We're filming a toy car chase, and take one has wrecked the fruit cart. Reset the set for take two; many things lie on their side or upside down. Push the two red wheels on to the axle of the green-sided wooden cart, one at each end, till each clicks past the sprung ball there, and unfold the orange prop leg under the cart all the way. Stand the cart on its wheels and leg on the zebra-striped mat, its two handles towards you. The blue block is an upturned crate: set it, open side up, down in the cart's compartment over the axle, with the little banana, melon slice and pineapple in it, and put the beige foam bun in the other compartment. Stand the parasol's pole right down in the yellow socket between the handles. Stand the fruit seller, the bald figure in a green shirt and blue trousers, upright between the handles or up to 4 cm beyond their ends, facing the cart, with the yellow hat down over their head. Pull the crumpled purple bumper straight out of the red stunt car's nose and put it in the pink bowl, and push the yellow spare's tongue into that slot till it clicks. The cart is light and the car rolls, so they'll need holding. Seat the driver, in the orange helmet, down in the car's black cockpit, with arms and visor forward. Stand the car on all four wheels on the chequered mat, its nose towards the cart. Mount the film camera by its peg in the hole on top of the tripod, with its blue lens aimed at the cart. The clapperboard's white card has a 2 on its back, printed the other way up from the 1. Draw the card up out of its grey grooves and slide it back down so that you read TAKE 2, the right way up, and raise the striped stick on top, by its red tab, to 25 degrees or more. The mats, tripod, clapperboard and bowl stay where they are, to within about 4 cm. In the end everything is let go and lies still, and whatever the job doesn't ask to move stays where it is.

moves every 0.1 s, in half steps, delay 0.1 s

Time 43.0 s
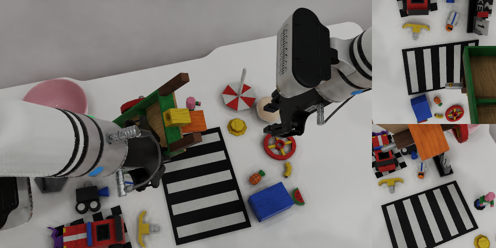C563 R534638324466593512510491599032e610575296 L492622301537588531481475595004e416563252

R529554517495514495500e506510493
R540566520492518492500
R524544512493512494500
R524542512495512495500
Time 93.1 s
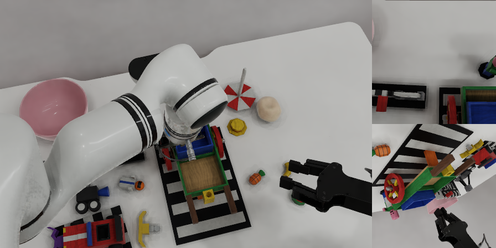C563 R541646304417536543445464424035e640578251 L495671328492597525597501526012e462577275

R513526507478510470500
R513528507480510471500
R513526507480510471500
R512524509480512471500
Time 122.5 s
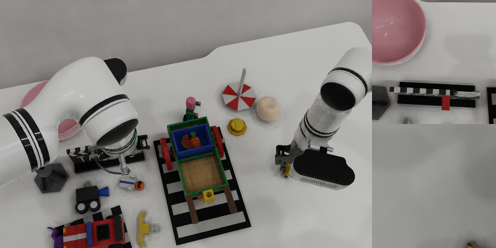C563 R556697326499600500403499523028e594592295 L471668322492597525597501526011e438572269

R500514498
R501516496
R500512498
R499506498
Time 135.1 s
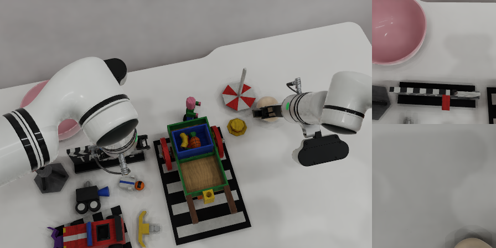C563 R549696362489587549403501477059e593593295 L471668322492597525597501526011e438572269

hold
hold
R498500501500500502460
R498500500500500502460
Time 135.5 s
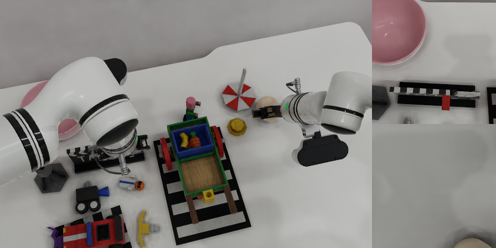C563 R549696362489587549403501477055e593593295 L471668322492597525597501526011e438572269

R500500500500500500460
R502498500500500500460
R502500500500500500460
R502500500500500500460
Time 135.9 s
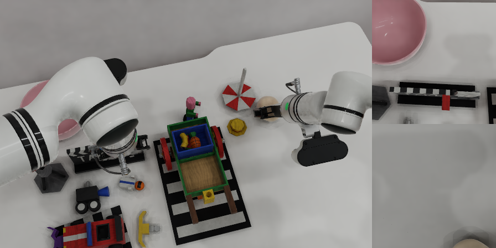C563 R549696362489587549403500477049e593593295 L471668322492597525597501526011e438572269

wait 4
R500476500
R500454500
R483440486500500502490
R466436469497498503490
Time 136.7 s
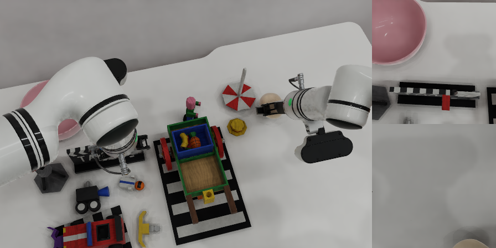C563 R549690361489587548403500477049e595590296 L471668322492597525597501526011e438572269

R453450456495494505490
R454464452494496507490
R455474448494496507490
R455474450495496505490
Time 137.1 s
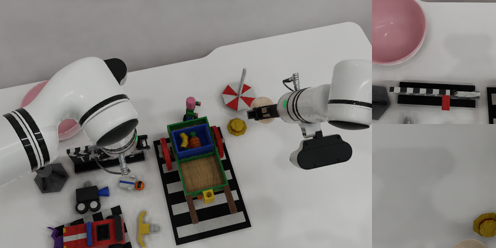C563 R540681350484588544403495475049e598585297 L471668322492597525597501526011e438572269

R453474449495496505490
R452474451495496505490
R453474449495496505490
R449474446494496507490
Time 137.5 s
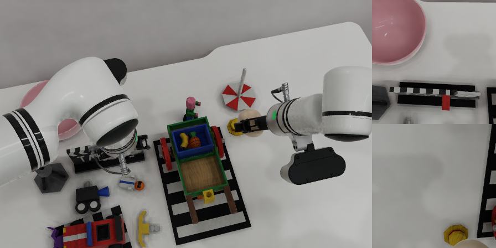C563 R532676340481590540404492474049e597585298 L471668322492597525597501526011e438572269

R449474446494496507490
R449478446492496506490
R447480446492496506490
R449482448495496505490
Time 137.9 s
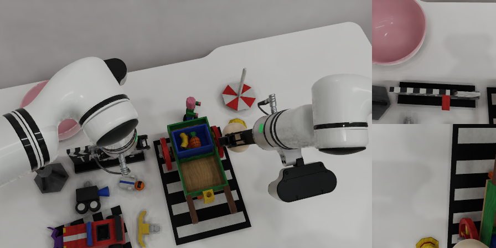C563 R524673331477591536405487472049e594585299 L471668322492597525597501526011e438572269

R451492455495496505490
R455498466495496505490
R463500474
R470500480
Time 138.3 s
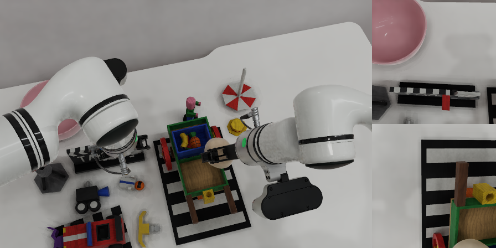C563 R514672322474591531406483471049e589586299 L471668322492597525597501526011e438572269

R475500484500498502490
R482502489498498501490
R485504492
R483502492
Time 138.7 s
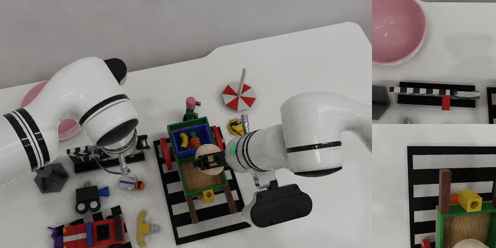C563 R511672320473591530406482471049e586587299 L471668322492597525597501526011e438572269

R483502492499500504490
R485502492
R487504493e489496503
R491502494e491492504
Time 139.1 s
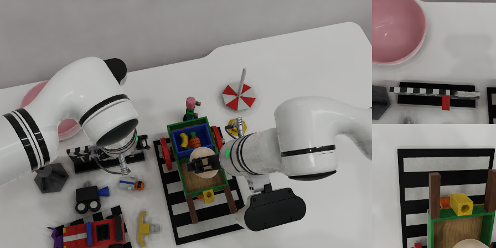C563 R508673318471591530406480471049e584588299 L471668322492597525597501526011e438572269

R496500499
hold
hold
R500512500498498500490
R500522500
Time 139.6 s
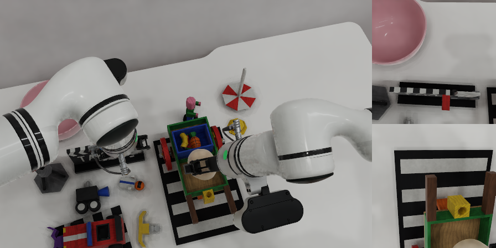C563 R508673318471591529407480470049e583587299 L471668322492597525597501526011e438572269

R500524500
R499520498
R498514500
R500512498
